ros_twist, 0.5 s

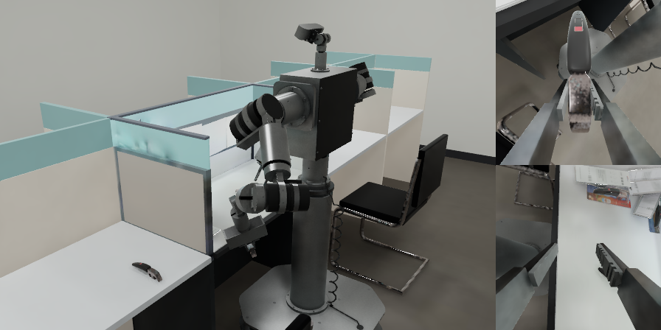R 259 10 170, 20 52 -83, 97 1 24, 43. L 69 350 58, 16 -51 -84, -63 -71 31, 20. Camera -761 1504 906, 55 -76 -34, -81 -59 0

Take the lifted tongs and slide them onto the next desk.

right_twist: {linear: {x: 0.000, y: 0.000, z: 0.000}, angular: {x: 0.00, y: 0.00, z: 0.00}}
right_gripper: {position: 0.044}
left_twist: {linear: {x: -0.082, y: 0.178, z: 0.054}, angular: {x: 0.18, y: 0.11, z: 0.17}}
left_gripper: {position: 0.009}
